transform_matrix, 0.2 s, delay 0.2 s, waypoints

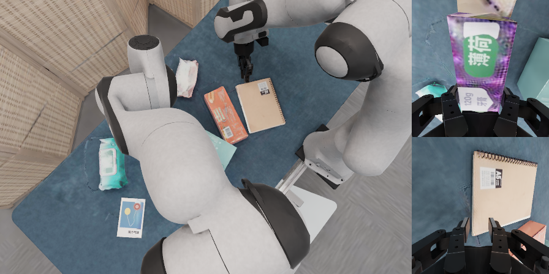R 422 -248 48, -50 29 -82, -71 41 58, 30. L 514 142 160, -12 30 -95, -93 -38 0, 55. Camera 232 166 956, 13 -13 -98, -71 -70 -1
right matrix: -0.502 -0.706 -0.499 0.422 -0.865 0.409 0.292 -0.248 -0.002 0.578 -0.816 0.048; gripper: 0.030
left matrix: 0.359 -0.925 -0.124 0.514 -0.876 -0.380 0.296 0.142 -0.321 0.003 -0.947 0.160; gripper: 0.055

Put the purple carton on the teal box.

right matrix: -0.503 -0.706 -0.499 0.422 -0.865 0.409 0.291 -0.248 -0.001 0.578 -0.816 0.047
left matrix: 0.428 -0.892 -0.143 0.450 -0.849 -0.451 0.276 0.135 -0.311 0.004 -0.950 0.160; gripper: 0.054
